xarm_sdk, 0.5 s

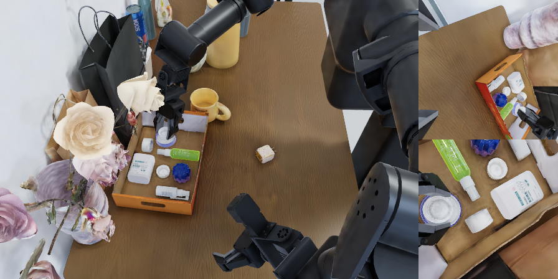R 478 -29 45, 20 29 -94, 83 -57 0, 40. L 263 359 151, 58 -40 -71, -57 -82 0, 106. Camera 275 698 950, 5 -61 -79, -100 -7 -1
right.set_servo_cartesian([478.0, -28.7, 44.9, -179.9, -20.6, 55.6])
right.set_gripper_position(317)
left.set_servo_cartesian([263.1, 358.6, 150.7, 179.9, -44.9, -34.6])
left.set_gripper_position(844)

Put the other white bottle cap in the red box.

right.set_servo_cartesian([478.6, -31.4, 37.6, -180.1, -20.3, 55.7])
right.set_gripper_position(410)
left.set_servo_cartesian([263.1, 358.7, 150.6, 179.9, -44.9, -34.6])
left.set_gripper_position(841)
